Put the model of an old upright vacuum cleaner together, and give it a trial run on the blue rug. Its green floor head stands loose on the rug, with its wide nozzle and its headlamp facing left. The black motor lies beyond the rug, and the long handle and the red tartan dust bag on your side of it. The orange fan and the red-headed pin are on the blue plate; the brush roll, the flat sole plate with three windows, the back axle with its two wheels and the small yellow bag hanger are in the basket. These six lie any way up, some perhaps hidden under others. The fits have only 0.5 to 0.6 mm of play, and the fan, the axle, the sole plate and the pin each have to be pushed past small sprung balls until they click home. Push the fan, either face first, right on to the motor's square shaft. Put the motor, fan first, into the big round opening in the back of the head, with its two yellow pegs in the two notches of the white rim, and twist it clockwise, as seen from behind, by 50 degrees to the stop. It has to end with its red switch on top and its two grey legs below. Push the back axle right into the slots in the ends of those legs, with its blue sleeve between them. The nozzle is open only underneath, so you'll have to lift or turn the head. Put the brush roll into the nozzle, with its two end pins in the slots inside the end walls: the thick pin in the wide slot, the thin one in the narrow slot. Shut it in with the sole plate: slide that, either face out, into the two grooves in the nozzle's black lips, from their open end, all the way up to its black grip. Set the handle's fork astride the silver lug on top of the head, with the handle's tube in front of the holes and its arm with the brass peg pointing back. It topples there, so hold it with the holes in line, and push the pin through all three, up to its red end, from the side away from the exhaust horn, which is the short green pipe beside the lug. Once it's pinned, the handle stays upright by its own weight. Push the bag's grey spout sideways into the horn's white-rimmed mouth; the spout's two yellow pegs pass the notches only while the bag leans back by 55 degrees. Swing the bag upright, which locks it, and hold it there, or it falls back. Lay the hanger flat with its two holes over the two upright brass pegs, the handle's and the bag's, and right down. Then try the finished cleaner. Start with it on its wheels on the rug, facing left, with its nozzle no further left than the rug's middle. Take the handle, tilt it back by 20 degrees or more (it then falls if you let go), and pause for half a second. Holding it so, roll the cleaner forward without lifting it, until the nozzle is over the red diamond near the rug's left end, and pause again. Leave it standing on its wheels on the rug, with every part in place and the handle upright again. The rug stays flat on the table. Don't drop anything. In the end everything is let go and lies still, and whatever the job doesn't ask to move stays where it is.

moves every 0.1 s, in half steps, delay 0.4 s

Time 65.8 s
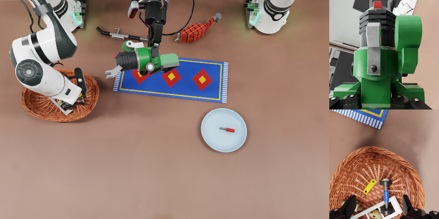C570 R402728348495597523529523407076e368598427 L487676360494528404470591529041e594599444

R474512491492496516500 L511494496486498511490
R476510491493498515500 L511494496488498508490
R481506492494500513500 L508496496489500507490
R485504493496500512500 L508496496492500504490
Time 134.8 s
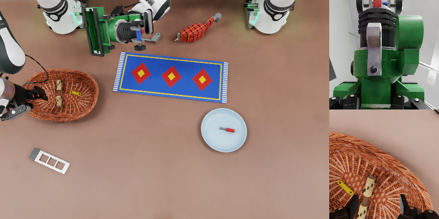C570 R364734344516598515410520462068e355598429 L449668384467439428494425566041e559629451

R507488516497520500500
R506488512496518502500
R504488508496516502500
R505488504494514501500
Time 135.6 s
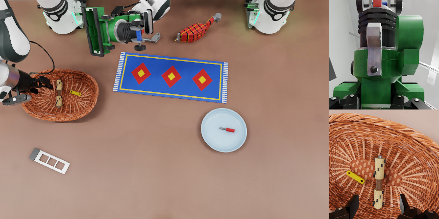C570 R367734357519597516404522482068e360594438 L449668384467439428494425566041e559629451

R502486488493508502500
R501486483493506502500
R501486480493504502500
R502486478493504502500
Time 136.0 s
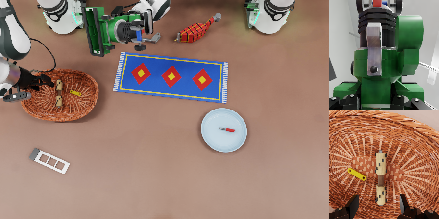C570 R367734360520597517403522487068e361593440 L449668384467439428494425566041e559629451

R501488480494504501500
R501488483494504501500
R501490486
R502494491
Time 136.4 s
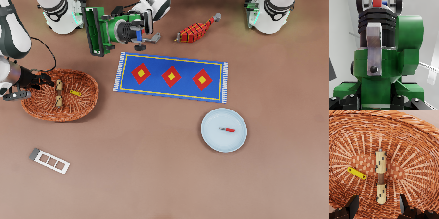C570 R367734361519597516403521488068e362593441 L449668384467439428494425566041e559629451

R502498494
hold
hold
hold
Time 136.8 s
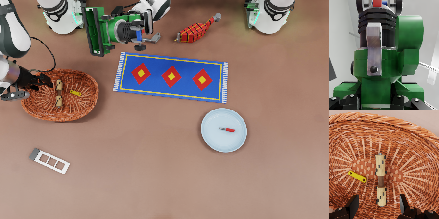C570 R367733359519597513403521489068e362593441 L449668384467439428494425566041e559629451

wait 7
R504518501498500499466
R507532504498500499466
R512560510494502498469
R519582518494502498486
R521588522493500499500
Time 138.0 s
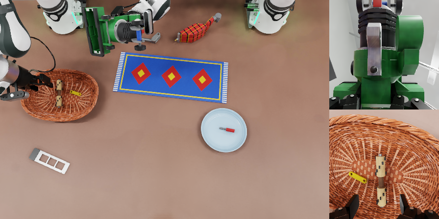C570 R367732359519597513403520489067e362593441 L449668384467439428494425566041e559629451

R519582524
R516568518496500499500
R513554513
R510542510
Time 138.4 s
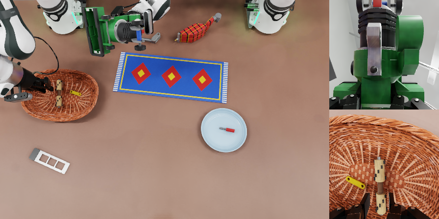C570 R369739359520598510403521490034e361594438 L449668384467439428494425566041e559629451

R507534511497498500500
R504524511
R504522511
R504520511
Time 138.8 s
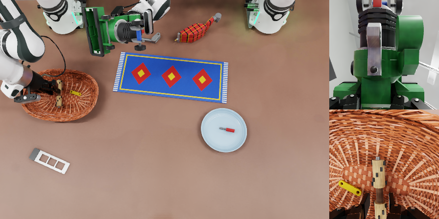C570 R371749360521598507403522491034e357596432 L449668384467439428494425566041e559629451

R504522511
R504526511
R501526511
R498520512
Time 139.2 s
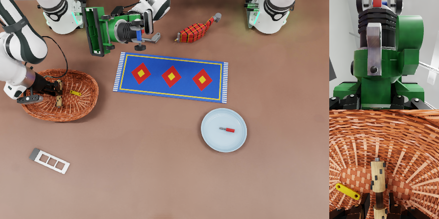C570 R372752360522597506403522491034e356597429 L449668384467439428494425566041e559629451

R496516512
R494510511
R492508509
R492506509499496504500
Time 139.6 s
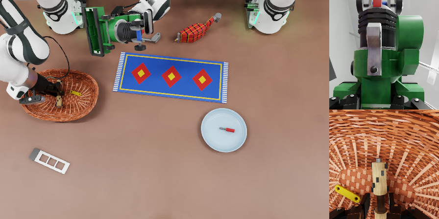C570 R373755361522597506403523491034e355598428 L449668384467439428494425566041e559629451

R492506509499496504500
R494506511
R495504509
R498502506
hold
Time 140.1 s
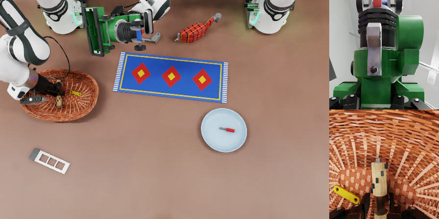C570 R373755361522597506403523491034e354599427 L449668384467439428494425566041e559629451

hold
hold
hold
R498498499500500500466
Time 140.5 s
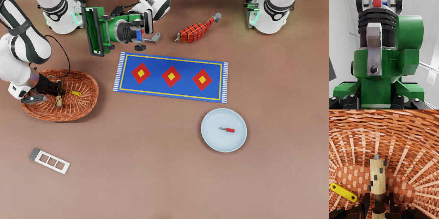C570 R373756362521598506403521489034e355599427 L449668384467439428494425566041e559629451

R498498499500500500466
R498498499500500500469
R498498499500500500486
R498498499500500500487
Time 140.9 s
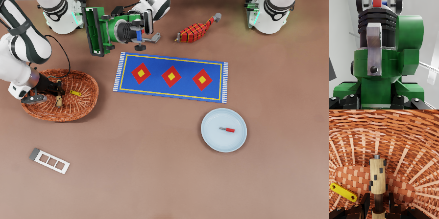C570 R373756362521598506403521489033e355599427 L449668384467439428494425566041e559629451

R498498499500500500487
R500498500500500500487
hold
hold
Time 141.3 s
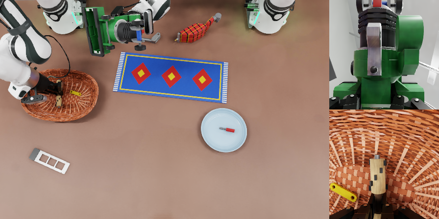C570 R373756362521598506403521489013e355599427 L449668384467439428494425566041e559629451

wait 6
R500484500
R500472500
R500436500
R503406503
R503382503
R503368503
R505402504
R505442504
R506478505498498496490
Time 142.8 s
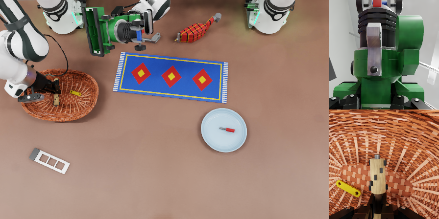C570 R372749362520598507403520490013e358596433 L449668384467439428494425566041e559629451

R508502506501498493490
R509508508502498491490
R509506505502498491490
R509506502501498493490
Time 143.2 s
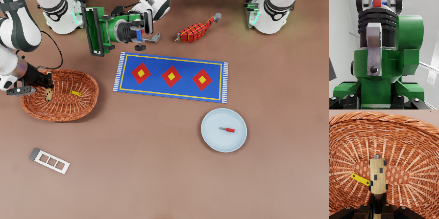C570 R371734361517598506402518490013e366592445 L449668384467439428494425566041e559629451

R507504498
R505504497
R505504497
R503502497
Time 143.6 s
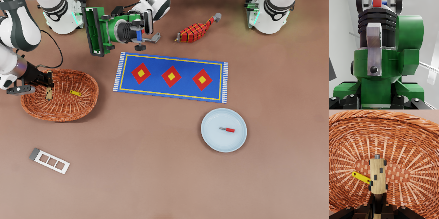C570 R372734362519598506402519490013e367591446 L449668384467439428494425566041e559629451

R501500496
R499498494
R501498493
R499498494
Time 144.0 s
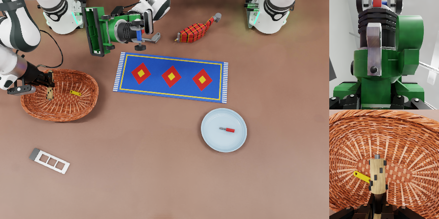C570 R372735363520598507403521490013e367591446 L449668384467439428494425566041e559629451

R501498496
hold
hold
hold
hold
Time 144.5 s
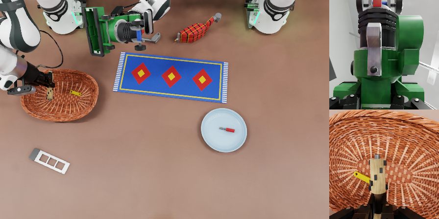C570 R372735362520598507403521490013e366591446 L449668384467439428494425566041e559629451

R509490502503502497490 L498504499
R516478503507504495490 L497506497503502500490
R533454504515506491490 L495510496
R545432505520510488490 L495512496
R545426505522512489490 L495510496504502501490
R546418507523514491490 L495512496
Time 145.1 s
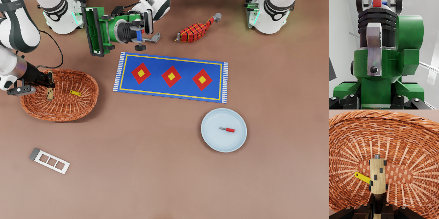C570 R373735362521597507403522490013e366592445 L449668384466439428494425566041e559629451

R546414509525516492490 L494512495
R550410512526518493490 L494512495505504504490
R535432511520514498490 L495510496505504504490
R535432511520514498490 L494512495505504504490
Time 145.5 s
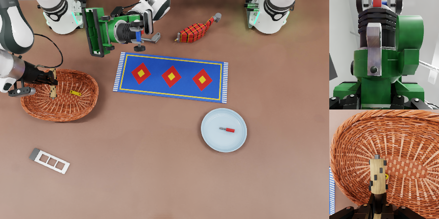C570 R380727362529594516405530495013e366592445 L449669384466440428494425566041e559629451

R543430514523514498490 L494512495
R551420516528516497490 L494512495
R538438510521512499490 L495512493
R541436507523512498490 L495512493
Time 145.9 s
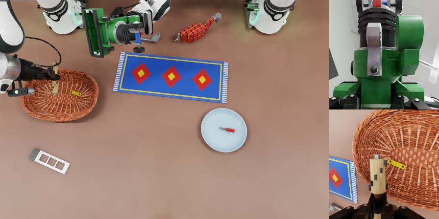C570 R387716362536590525407537503013e366591446 L448670384465441427494424565041e559629451

R546434509525512497490 L492512494505504504490
R554426510531514497490 L491512492505504504490
R542446506524512499490 L492510491505504504490
R544444503525512497490 L492510491
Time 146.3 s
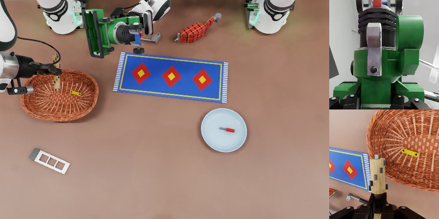C570 R393706364541585533409540512013e367591446 L448670384465441427494424564041e559629451

R547440505529512496490 L492510491
R555430506535512495490 L492512491505502504490
R540448502527510499490 L492512491
R544446500528510500490 L492512491505502504490
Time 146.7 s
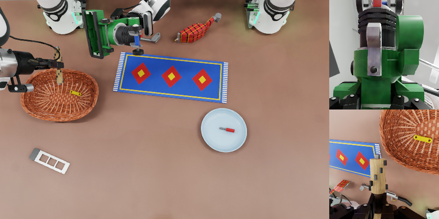C570 R399696365546579540411541520013e366592445 L448671384464442427495423564041e559629451

R547440502531510500490 L490512490505502504490
R555428506535510498490 L490512490505504504490
R542446503527508501490 L492510488505502504490
R543446504529506503490 L492512488505502504490
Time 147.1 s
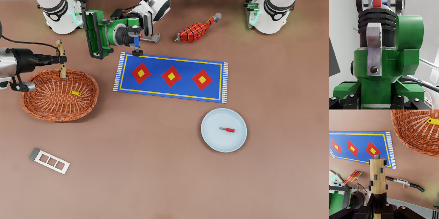C570 R406686366551571548414543528013e365592442 L447672384463442427496423563041e559629451

R549442506533508501490 L492512488505502504490
R552438509536508501490 L492512488505502504490
R557454518532506502490 L490514487505502504490
R555472524526504503490 L490514487505504504490
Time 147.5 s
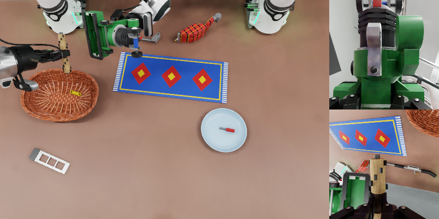C570 R413677367555563555417542536013e363594438 L447673384463443427496422562041e559629451

R548486526522504505490 L490514487505502504490
R540502530516504508490 L491512485503502505490
R530512530511504509490 L491510485503502505490
R524520530509504508490 L491510485503502505490
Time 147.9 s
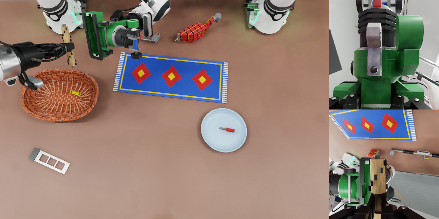C570 R420668368559553561419540543013e362595435 L447674384462444426496421562041e559629451

R520522529508504509490 L490508484503502505490
R518522525507504511490 L489508486503502505490
R517522524504506511490 L489506486
R518522522501506511490 L489506486
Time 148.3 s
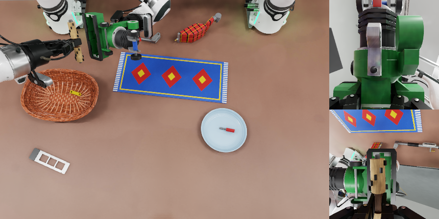C570 R426667371559549564420539545013e362595434 L447675384461445426497421561041e558630451

R517522524501506511490 L489506486
R514520521501506511490 L489506486
R509518520500506513490 L490506487
R505514517500506513490 L492506491
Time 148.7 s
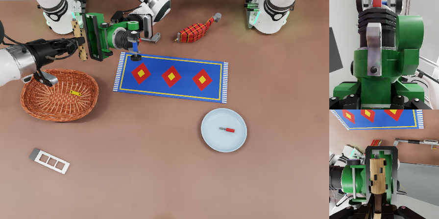C570 R428668373559547565420538545013e363595434 L446675384461445426498420560041e558630451

R503512515500506513490 L494504498
R504512514500506513490 L495500503
R504512514500506513490 L496496505
R503510513500504510490 L498494506
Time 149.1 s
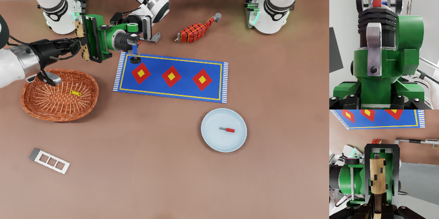C570 R430669374559547566420538546013e363595435 L446676382462445425499420559041e558631450

R501506511501504508490 L499494504
R501502506 L500496503
L502496501
R498500496 L502498501
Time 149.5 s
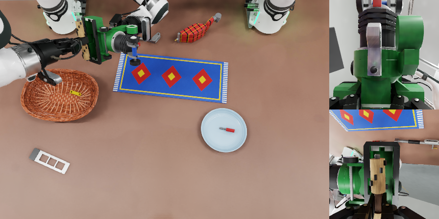C570 R430670375559548565419536547013e364594436 L445677381463445425500419559041e557632450

R498500496
R498500496 L504498501
L504498501
L504498501
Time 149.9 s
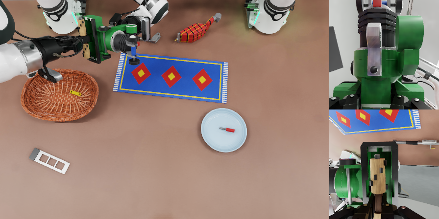C570 R430671377558551564419533548013e365593438 L445677382462445425500420559041e557632450

L504498501
L504498501
L504498501
L504498501
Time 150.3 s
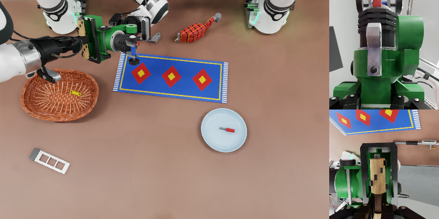C570 R430671377559550563419533548013e365593438 L445677382462445426500420559041e557632450

L504498501
L504498501
L503498503
R500496497 L502496501
R500496497 L502496501
R501496498 L502496501
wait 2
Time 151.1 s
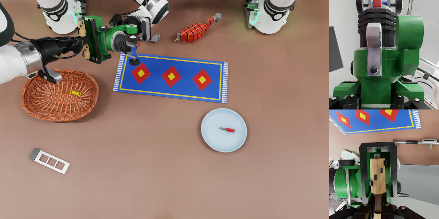C570 R430671377559550564419533549013e365594438 L445677382462445426500420559041e557632450

hold
hold
hold
R502504504507496495490
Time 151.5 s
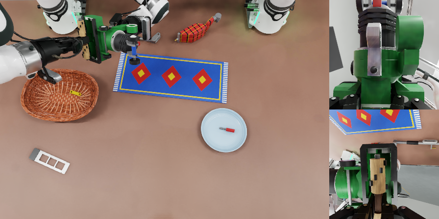C570 R430671376559550564419534548013e365594438 L445676382462445426500420559041e558632450

R506508505513492493490
R507510504516492493490
R509512502516492493490
R509514502512494494490
R507512504510496498490
R503506505504496501490
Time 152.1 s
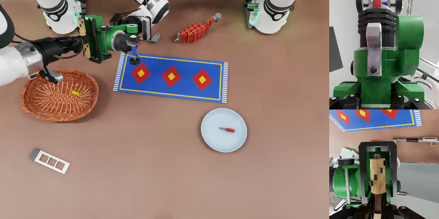C570 R431671377558547566419534548013e364594436 L445676382462445426500420560041e558632450

R502502504
hold
hold
R496500502
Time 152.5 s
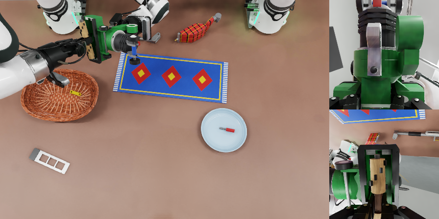C570 R432673377559539571419534548013e362597430 L445676382462445426500420560041e558632450

R495502503
R495502503
R495504503
R495504503
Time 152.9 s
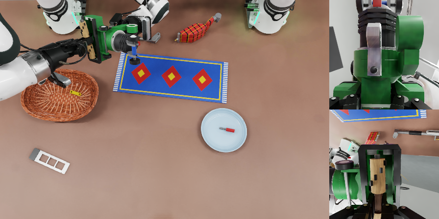C570 R433673377559539571419535548013e362597429 L445676382462445426500420560041e558632450

R493502502
R494502501
hold
hold
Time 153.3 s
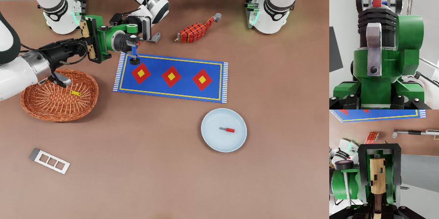C570 R433673378558539571419534548013e362597429 L445676382462445426500420560041e558632450

hold
hold
R500500503
R502502504
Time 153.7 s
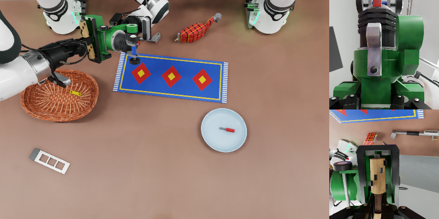C570 R432673378557540572418533547013e362597429 L445676382462445426500420560041e558632450

R504504508
R508506512
R510510513
R510514513
R508518509
R509520505
R509522502496506502490
R508522499496506502490
R509522502492506504490
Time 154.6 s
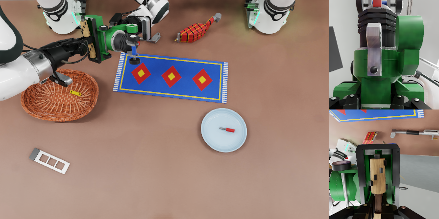C570 R433673379557540572418533546013e362597429 L445676382462445426500420560041e558632450

R511518506489506504490
R511518509487506507490
R511518509484508507490
R511518512484508507490
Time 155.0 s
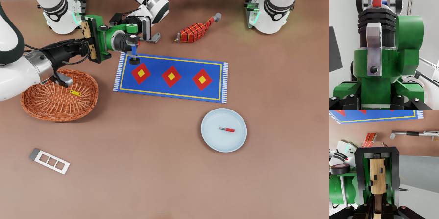C570 R433675379557540572418532547013e362597430 L445676382462445426500420560041e558632450

R511516512485508506490
R511514514487508503490
R513512516490508500490
R516512515493506499490
